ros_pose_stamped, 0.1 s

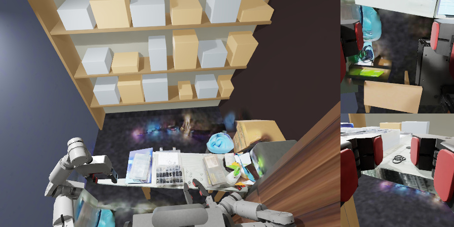R 358 -123 23, 94 34 -3, 34 -94 -1, 52. L 376 428 144, -1 0 -100, -4 -100 0, 106. Camera -47 22 1266, 65 -3 -76, -7 -100 -2
right_pose: {position: {x: 0.3576, y: -0.1230, z: 0.0229}, orientation: {x: -0.708, y: -0.122, z: -0.685, w: 0.125}}
right_gripper: {position: 0.0525}
left_pose: {position: {x: 0.3764, y: 0.4276, z: 0.1443}, orientation: {x: -1.000, y: 0.020, z: 0.006, w: 0.001}}
left_gripper: {position: 0.1060}

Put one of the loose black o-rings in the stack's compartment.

right_pose: {position: {x: 0.3572, y: -0.1238, z: 0.0174}, orientation: {x: -0.707, y: -0.122, z: -0.685, w: 0.125}}
right_gripper: {position: 0.0441}
left_pose: {position: {x: 0.3763, y: 0.4276, z: 0.1443}, orientation: {x: -1.000, y: 0.020, z: 0.006, w: 0.001}}
